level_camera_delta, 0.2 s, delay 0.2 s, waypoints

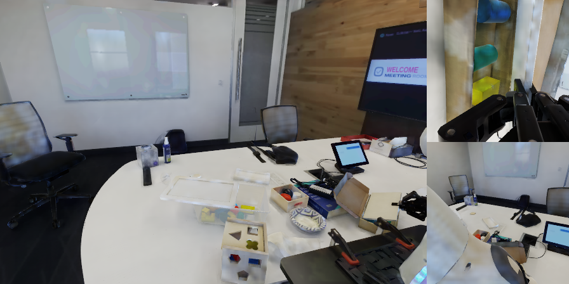R 826 575 770, -61 47 64, -41 -88 26, 6. Camera 670, 1 35 94, 100 -2 0

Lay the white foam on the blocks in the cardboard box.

R501501500501501501494
